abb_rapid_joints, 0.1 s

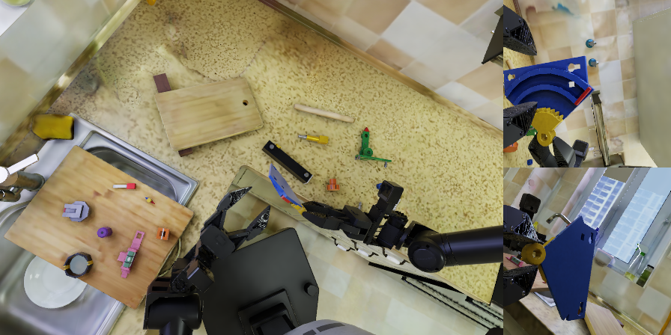R joints 100 -104 -28 -125 -112 -44 48, 299 -136 175, 54 84 7, 47 -23 -86, 31. L joints 10 22 -20 -106 11 -20 -40, 369 -37 190, 39 -90 17, -89 -42 -20, 62. Camera 363 79 799, 13 -20 -97, -36 -92 14
T_ROB_R: MoveAbsJ [100.5,-103.8,-28.3,-124.8,-112.2,-43.8,47.7], vmax, fine, tool0;
T_ROB_R: g_MoveTo 30.8;
T_ROB_L: MoveAbsJ [10.4,21.8,-20.1,-106.1,11.5,-19.6,-39.9], vmax, fine, tool0;
T_ROB_L: g_MoveTo 61.6;

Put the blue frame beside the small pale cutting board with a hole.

T_ROB_R: MoveAbsJ [100.5,-103.8,-28.4,-124.9,-112.1,-43.9,47.7], vmax, fine, tool0;
T_ROB_R: g_MoveTo 0.0;
T_ROB_L: MoveAbsJ [9.6,21.4,-20.6,-106.3,10.7,-18.2,-39.5], vmax, fine, tool0;
T_ROB_L: g_MoveTo 55.8;
